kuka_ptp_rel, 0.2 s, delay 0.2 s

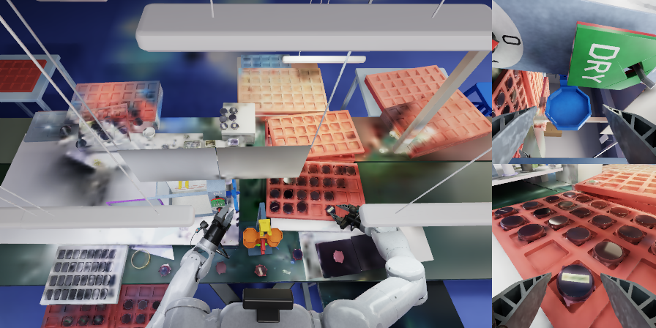R joints -29 -31 -26 -47 87 -26 46, 481 -376 64, 60 59 -54, 69 -73 -3, 54. L joints 113 -57 -76 -112 -119 9 -15, 415 104 230, 86 -51 9, -2 15 99, 73. Camera 30 56 1284, 49 0 -87, 1 -100 1

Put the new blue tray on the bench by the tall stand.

R: PTP_REL {A1 1.15, A2 2.48, A3 -0.50, A4 -4.50, A5 -1.79, A6 0.22, A7 -2.31}
R: GRIP(61.0)
L: PTP_REL {A1 -0.90, A2 -0.38, A3 0.38, A4 0.26, A5 0.04, A6 -0.18, A7 0.57}
L: GRIP(73.5)
